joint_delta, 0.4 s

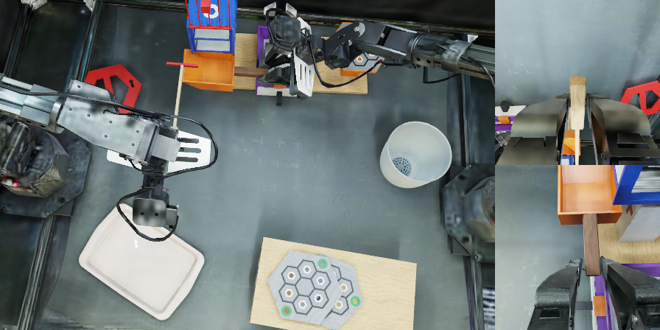R joints -34 17 14 -113 -32 91, 215 28 115, -6 77 -63, 100 7 -1, 15. L joints -10 -8 17 14 85 76, 11 168 196, 25 4 -97, -4 100 3, 13. Camera -225 24 916, 29 2 -96, 10 -99 1

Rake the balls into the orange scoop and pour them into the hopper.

R500500500500500500485 L538471488504519534487
